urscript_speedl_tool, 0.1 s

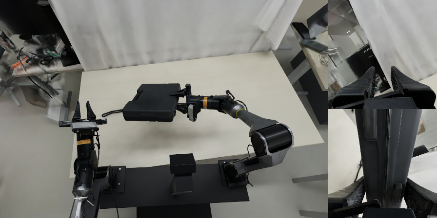R 37 693 397, -94 25 22, -10 -85 52, 58. L -319 586 317, -17 -23 96, 83 48 26, 28. Camera 956, -1 89 45, 100 1 0

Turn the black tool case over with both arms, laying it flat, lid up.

speedl(in_tool([-0.021, -0.107, -0.044, 0.15, -0.12, -0.44]), a=5) # right
rq_move(207) # right
speedl(in_tool([-0.048, 0.027, 0.009, -0.22, -0.29, 0.31]), a=5) # left
rq_move(183) # left
